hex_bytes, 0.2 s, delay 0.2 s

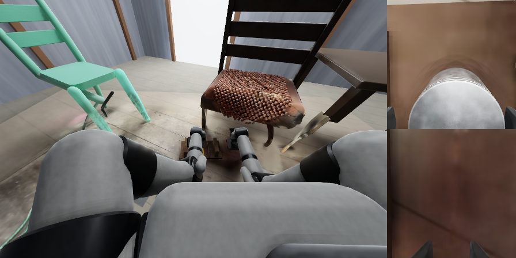R 272 684 481, 0 95 31, 100 -1 4, 22. L 15 690 507, -1 93 36, 100 1 -1, 68. Base. Camera 683, 0 72 70, 100 0 0

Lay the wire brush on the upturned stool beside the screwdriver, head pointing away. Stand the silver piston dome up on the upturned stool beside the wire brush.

800800800800800800BE889D70A6708008AA7D93C5800800800
